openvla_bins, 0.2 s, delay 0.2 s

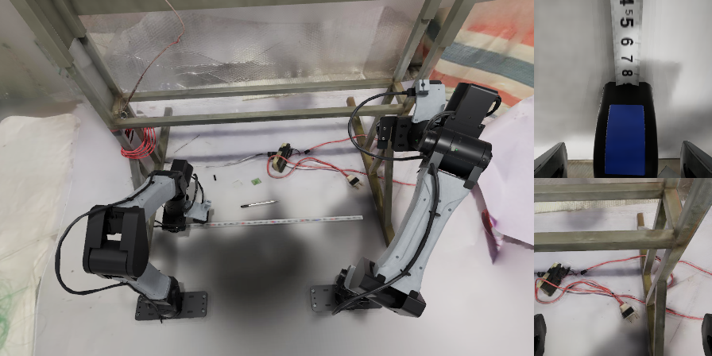R 298 -115 648, -2 -37 93, 100 -4 0, 98. L -295 136 950, -24 52 82, 4 85 -52, 70. Camera 927, -2 -52 -85

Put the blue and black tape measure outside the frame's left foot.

128 128 128 128 129 128 255 127 131 132 128 128 128 182
